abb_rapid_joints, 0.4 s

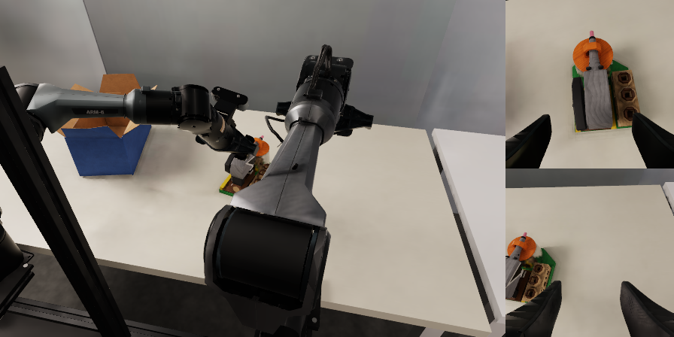R joints -6 55 -52 2 49 -2, 266 -319 269, 70 -7 -71, -10 -100 1, 54. L joints -59 121 -106 34 60 -59, 303 -126 160, 60 -13 -79, -30 -95 -7, 76. Camera -316 -294 630, 75 15 -64, 20 -98 1
T_ROB_R: MoveAbsJ [-5.7,55.3,-52.3,2.1,49.0,-1.7], vmax, fine, tool0;
T_ROB_R: g_MoveTo 54.3;
T_ROB_L: MoveAbsJ [-59.3,120.7,-105.7,33.7,60.3,-59.3], vmax, fine, tool0;
T_ROB_L: g_MoveTo 75.7;

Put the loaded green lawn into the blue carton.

T_ROB_R: g_MoveTo 54.0;
T_ROB_L: MoveAbsJ [-59.2,122.3,-103.8,36.8,57.3,-65.6], vmax, fine, tool0;
T_ROB_L: g_MoveTo 76.2;
